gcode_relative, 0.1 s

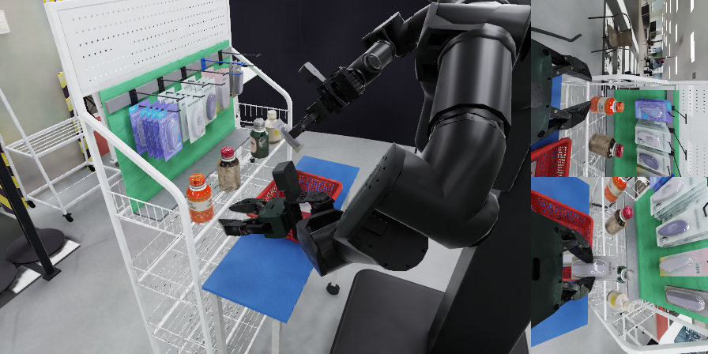R 410 -95 122, 66 4 -75, 2 -100 -5, 37. L 415 314 87, 96 0 -30, 0 -100 0, 50. Camera 50 872 618, 36 -76 -54, -91 -42 0

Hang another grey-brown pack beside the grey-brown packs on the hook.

T1 G91 G1 X8.4 Y-10.1 Z18.3 A-0.1 B-4.1 C0.4 S23.0
T2 G91 G1 X0.0 Y0.0 Z0.0 A0.0 B0.0 C0.0 S51.4
